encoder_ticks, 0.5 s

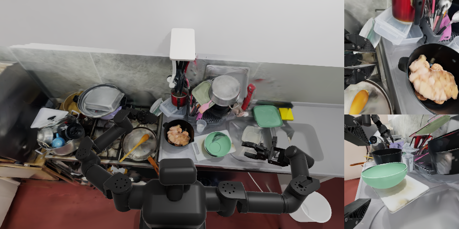R joints -67 -93 82 -74 -119 71 45, 363 -422 137, 39 81 -44, -19 -40 -90, 108. L joints -67 54 -66 -104 -1 23 -60, 562 165 132, 36 -40 -84, -86 21 -46, 29. Camera -154 10 1321, 54 2 -84, 4 -100 1
1287,993,2978,1211,697,2850,2555,108,1281,2668,1298,866,2034,2311,1363,29

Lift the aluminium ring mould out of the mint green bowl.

1287,993,2978,1211,697,2850,2555,108,1296,2627,1327,1000,2095,2361,1385,35
